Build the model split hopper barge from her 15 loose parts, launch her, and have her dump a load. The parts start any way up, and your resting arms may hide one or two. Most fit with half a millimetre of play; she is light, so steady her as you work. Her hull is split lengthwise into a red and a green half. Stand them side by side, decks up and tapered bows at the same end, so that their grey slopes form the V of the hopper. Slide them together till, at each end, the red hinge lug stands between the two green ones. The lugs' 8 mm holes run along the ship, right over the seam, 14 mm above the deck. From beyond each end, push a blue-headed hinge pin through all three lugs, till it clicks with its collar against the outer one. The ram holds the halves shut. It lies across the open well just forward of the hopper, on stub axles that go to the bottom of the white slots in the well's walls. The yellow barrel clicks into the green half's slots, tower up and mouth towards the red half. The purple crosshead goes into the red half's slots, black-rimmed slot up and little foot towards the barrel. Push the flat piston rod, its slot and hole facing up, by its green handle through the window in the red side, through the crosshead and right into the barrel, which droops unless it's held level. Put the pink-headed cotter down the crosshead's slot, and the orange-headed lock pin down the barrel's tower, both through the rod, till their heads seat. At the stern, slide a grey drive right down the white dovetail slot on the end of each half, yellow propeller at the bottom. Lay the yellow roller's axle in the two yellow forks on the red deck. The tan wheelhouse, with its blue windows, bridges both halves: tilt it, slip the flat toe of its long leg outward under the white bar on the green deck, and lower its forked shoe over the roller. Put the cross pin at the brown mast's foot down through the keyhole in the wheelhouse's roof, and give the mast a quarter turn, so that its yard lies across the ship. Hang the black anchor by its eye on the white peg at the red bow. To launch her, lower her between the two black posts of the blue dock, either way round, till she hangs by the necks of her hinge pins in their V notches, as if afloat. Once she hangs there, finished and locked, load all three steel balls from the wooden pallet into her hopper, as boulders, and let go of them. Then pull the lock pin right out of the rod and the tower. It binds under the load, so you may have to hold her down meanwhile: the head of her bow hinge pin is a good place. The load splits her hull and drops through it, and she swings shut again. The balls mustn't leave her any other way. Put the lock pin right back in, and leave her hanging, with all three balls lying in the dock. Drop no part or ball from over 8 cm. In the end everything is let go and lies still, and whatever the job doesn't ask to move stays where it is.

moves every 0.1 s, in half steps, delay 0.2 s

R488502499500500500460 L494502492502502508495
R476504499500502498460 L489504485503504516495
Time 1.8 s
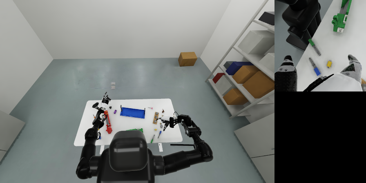C550 R557739347442570459453512587096e608681282 L419721427535430562465552578101e411715314

R448508497500502496460 L474512474504508534500
R428512496500504494472 L468514466505512548500
R402516492502504492483 L458514461506514560500
R386518491503506490500 L458512461506516568500
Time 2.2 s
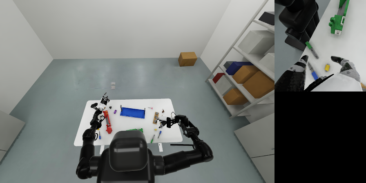C550 R550740347442572460455513589036e608682282 L418722424550436558461543581099e406714312

R376518490501506488500 L458510463508516571500
R374516490503506486500 L460504466510518571500
R368514490505506486500 L464504470510518573500
R366512490503506488500 L466502472510518573500
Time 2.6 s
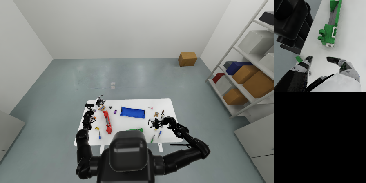C550 R529745347447577465464516592026e606685289 L412725416582467547457519588099e396709309

R366514488503504490500 L468500472510518571500
R367514486503502490500 L468498472510518571500
R383520485500500494500e389406611 L470498472510518571500
R403502510512498493500e382402589 L472496472510520571500
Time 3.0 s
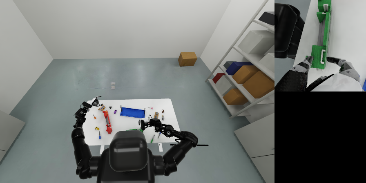C550 R506750345452582469473519594026e595691306 L407728409593512533467493594098e391701309

R437502510512496497500 L472496472510520571500
R466514500506496500500 L472496472510520571500
R492518498e477482511 L472496468510520571500
R498510496e480470507 L472496468510518569500
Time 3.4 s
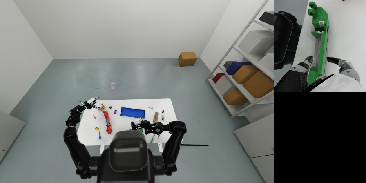C550 R490753344454584472474517595026e578679321 L403730404582552523487477596098e385690306

R494492506 L472496466510518569500e472446458
R498496504 L472498464510520569500e475452456
Re484472501 L472498464510518559500
Re480464503 L472502464507516553500
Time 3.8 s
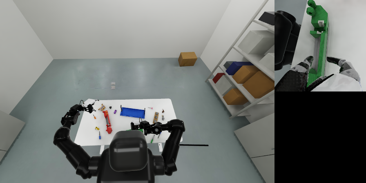C550 R489756344454584472474517595026e575676322 L397733396542589517519473594098e379676299

R494490506 L480500473506510536500
L487498481505506522500
R504504498 L491500489501502512500
Re486478501 L496498496
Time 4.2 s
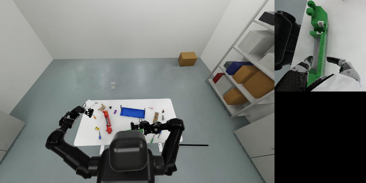C550 R489755344454585472474517595026e573673323 L392734390512597519536478591098e376670293

Re486478501
R496494502
hold
hold
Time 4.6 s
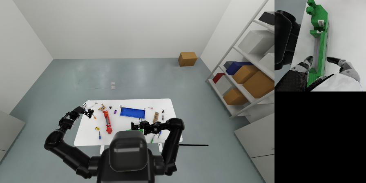C550 R490756344454585472474517595026e571671323 L392734389509598519537479590098e376669292

hold
hold
hold
hold
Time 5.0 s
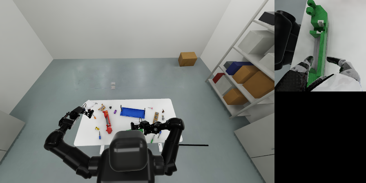C550 R490756344454585472474517595026e571670323 L392734389509598519537479590098e376669292

hold
R498510500
R494522498
R492534496e469502512
R491540491498498498500e461502516
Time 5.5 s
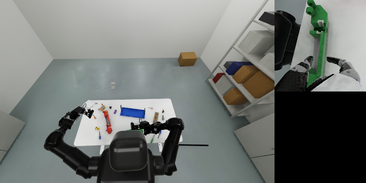C550 R489757344454585472474517595026e570670323 L392734389509598519537479590098e376669292

R486526495
R490520497
R498512498
R500506498e490494501
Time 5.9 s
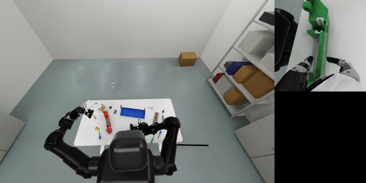C550 R488763343455585472474518595026e565672325 L392734389509598519537479590098e376669292

R500502500500500500476e492492502
R498498502500500500476
hold
R498498504502500502495
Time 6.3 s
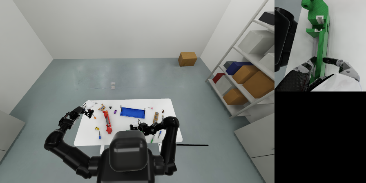C550 R488765343456585471474518595009e563672326 L392734389509598519537479590098e376669292

R500500502500500500495
hold
hold
hold
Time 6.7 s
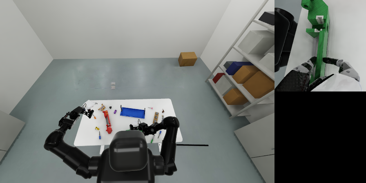C550 R487764343455585471473518595010e563672326 L392734389509598519537479590098e376669292

hold
R500488500
R500476500
R504464526
R509460553502502500495e505464486
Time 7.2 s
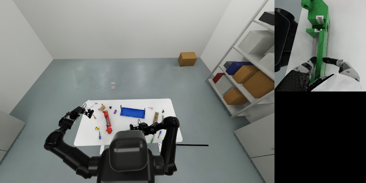C550 R488763343455585471474519595010e564671326 L392734389509598519537479590098e376669292

R516468595504506502495e505476490
R519480617
R523492614502506500495
R520500595500506500495
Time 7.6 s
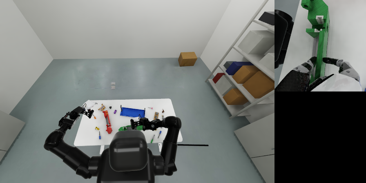C550 R489757355455584471474518595010e565667324 L392734389509598519537479590098e376669292

R510512559
R506518532
R502516508
R500508500
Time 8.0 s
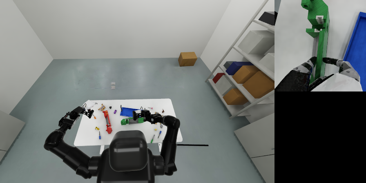C550 R493756372454585474477517596010e564669325 L392734389509598519537479590098e376669292

R500504498
R500502498
R500512498
R500524498
R500530496
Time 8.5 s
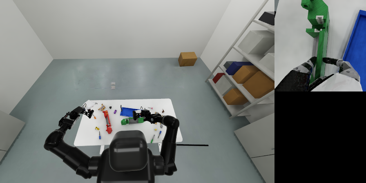C550 R493758373454584473477518596010e563671326 L392734389509598519537479590098e376669292

R498530496
R498518498
R498508498
hold
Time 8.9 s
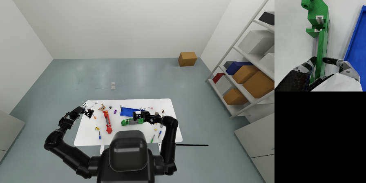C550 R493763373454585473477518596010e562674327 L392734389509598519537479590098e376669292

hold
R500500500500500500526 L512504495500506500460
R500500500500500500526 L523510489500510502460
R504488502500500500516 L545520477500524508460
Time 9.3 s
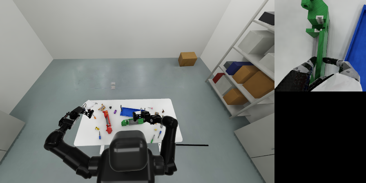C550 R493764373454584473477518596010e562674327 L392734388509598519538479590086e376669292

R506478504500500500505 L564528468499536512471
R528458508504500498500 L583534461499552516483
R545446511 L591538457499562522500
R583446519510500493509 L597540456497566522500
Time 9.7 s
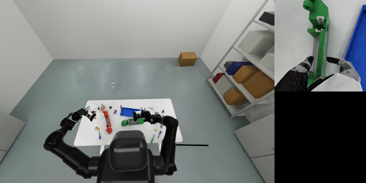C550 R494761373454585473476518596025e564672326 L401739383506598518557482581025e376669292

R611454521517498489509 L599540456497566522500
R623458519519498487506 L586544463497552518500
R625460520521498485500 L576546469497540512500
R623462519523498485500 L543542481500520506500
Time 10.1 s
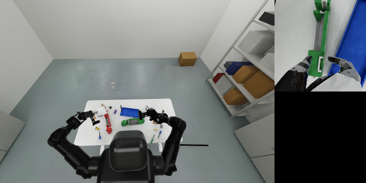C550 R508754375459588478475513596031e571665321 L417746375498599516585494552024e379669297

R623462519525498485500e568488442 L519540491498506502500
R623462519525498483500e566494440 L504526496
R627466516523498483500 L502512498
R627468516523498485500
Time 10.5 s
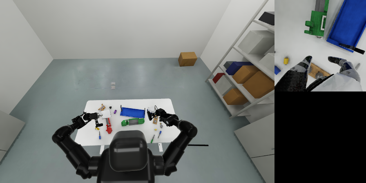C550 R533748379471595491472500596031e584660311 L426754371495599516593499537024e382671302

R625464518525498485500
R625464518523498485500
R623464518521498487500
R611468517517500491500
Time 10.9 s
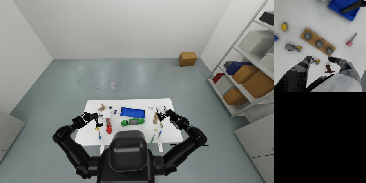C550 R561741382485599508467487593031e594660299 L427755371495599515593499536024e382671302

R597474514512502493500
R570484508508502494500
R548492503e513514487
R522496501
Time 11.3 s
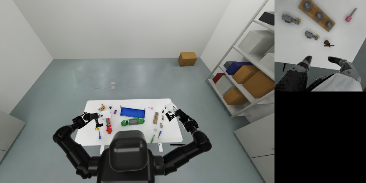C550 R581735385491598519464479591031e599661292 L427755371495599515593499536024e382671302

R514504497
R504504496
R504502498
R502502498
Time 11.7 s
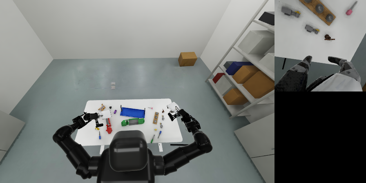C550 R585734386492598520464479591031e600663291 L427755371495599515593499536024e382672302

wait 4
L500510500
L500522502
L500534502
L500540502
L500534500
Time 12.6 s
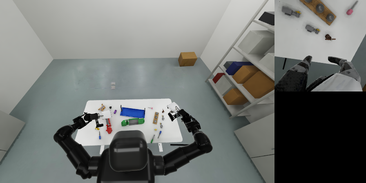C550 R585735386492598520465479591031e600663291 L427758371495599516593499536024e383673303

L500526500
L500512500
L500504500
L500500500502500500478
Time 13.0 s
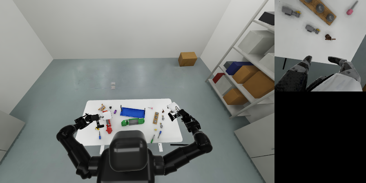C550 R585735386492598520465479591031e600663291 L426763372495599515593499536024e384676305

L500500500502500500478
hold
L498500500500500500495
L498500500500500500495
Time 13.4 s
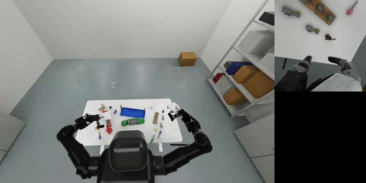C550 R585735386492598520465479591031e600663291 L427764372495599516593499536009e384676305

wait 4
L500488500
L500476500
L510446497500500498495
L520424493502498494495
L539400486505498490495
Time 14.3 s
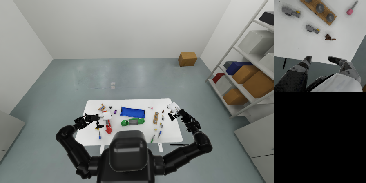C550 R585735386492598520465479591031e600663291 L426763371494599515593500536009e383675305

L549390477505500488495
L570396464505508486495
L581410455505512486495
L596438444505522488495
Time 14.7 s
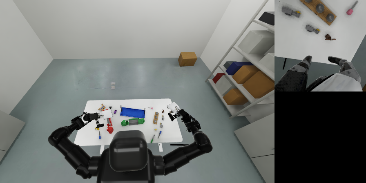C550 R585735386492598520465479591031e600663291 L435744366501599515593493537009e380667298

L604456440507530490495
L608480434504542494495
L612492435504550498495
L610512433506560504495
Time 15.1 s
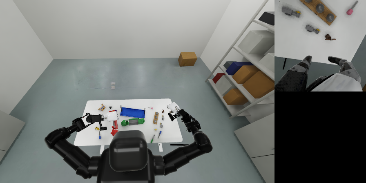C550 R585735386492598520465479591031e600663291 L453733354511598516597486520009e380663296

L612524433506570506495
L602550438506572508495
L591572445505574510495
L573592452503570512495
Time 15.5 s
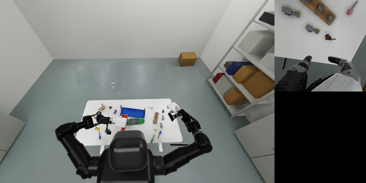C550 R585735386492598520465479591031e600663291 L474736341515598515597488476009e391664307

L565602460503564512495e616544565
L546592471501546510495e598538544
L533574478502530506495
L519550489502514502495
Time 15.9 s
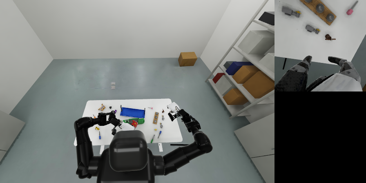C550 R585735386492598520465479591031e600663291 L486754333513598511577497436010e409672321

L508536492
L504516498
L504504498e510494501
L504498500e510490501
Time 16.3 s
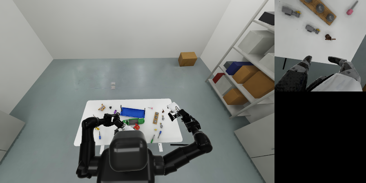C550 R585735386492598520465479591031e600663291 L489763331512599511570500429010e417677324

L504498502
L504498502
L504498502
hold
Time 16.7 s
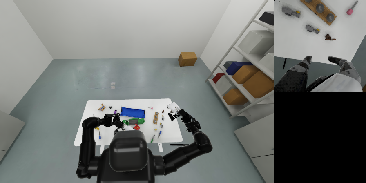C550 R585735386492598520465479591031e600663291 L489764331512599511570499428010e418677324

R486502493500498500490 L502498500500500500524
R475504486498496500490 L502498500500500500524
R446508471494494502500 L500488500500500500515
R422510461492492502500 L498478498500500500505
R397512450488486501500 L482460505500496500500
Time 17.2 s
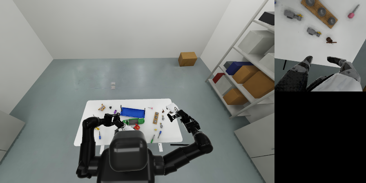C550 R583736384492598518463480591028e600662290 L489764331512599511570499428022e418677324

R387512443484484503500 L467448514500490498500
R379514441482482503500 L434454538498476496510
R377514442480480503500 L407464554498464496509e420470465
R377516440478478503500 L390472563496450496506
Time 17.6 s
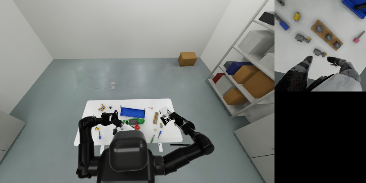C550 R562740372490599506456490589027e599660290 L485756333513599511573498432025e412671321

R377516440478476503500e473496544 L390474563496444492500
R378518438476476503500e467500552 L388478563496438492500
R384530433474478502500 L386480561494432492500
R382528433476478501500 L388478559493430490500
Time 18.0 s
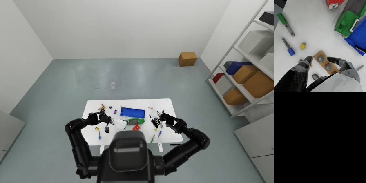C550 R537742361487599490444501583027e594658297 L466750345513598513592493461030e396667313

R380526433478478501500 L388480557493428490500
R380526433480478501500 L388480557495428490500
R380528433480480501500 L390480555495428490500
R396532438484484501500 L390480555495430490500
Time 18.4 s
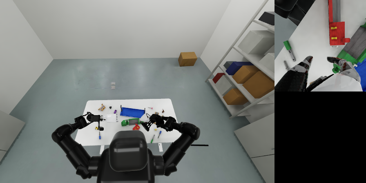C550 R514746348488595473433512573027e584658309 L444745358513598516598485510030e383665301

R411536447488488499500e439530550 L390480555495430490500
R448538465492494500500 L388480557494432492500
R479542479 L390480559494436492500
R494526494 L392478560496444492500
